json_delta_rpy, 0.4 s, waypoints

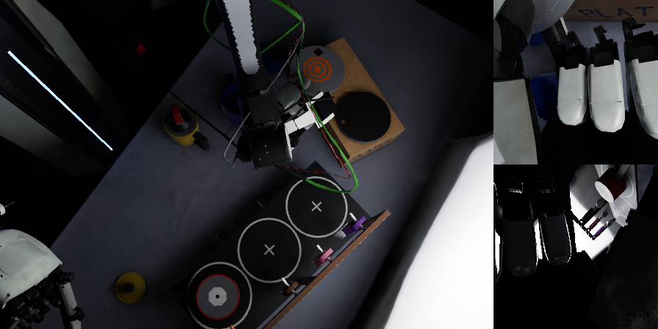R 320 -285 201, 34 5 -94, -93 -14 -34, 90, tips 39 129 71, 43 9 79, 22 74 7, 36 73 -8, 46 74 -26. L 413 293 114, -59 81 0, 0 0 -100, 8, tips 47 -86 63, 46 -50 66, 24 -71 8, 36 -69 -6, 50 -67 -21. Camera 542 -80 833, -16 23 -96, 82 58 0

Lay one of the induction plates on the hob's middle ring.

{"right": {"position": {"x": 0.1, "y": 0.1, "z": 0.1}, "grip": 1.00, "thumb": {"thumb_x": 0.0, "thumb_y": -0.2, "thumb_z": 0.0}, "index": {"index_x": 0.1, "index_y": 0.4, "index_z": 0.0}}, "left": {"position": {"x": 15.7, "y": -107.2, "z": 2.0}, "rotation": {"roll": -0.1, "pitch": 0.0, "yaw": -26.8}, "grip": 0.00}}
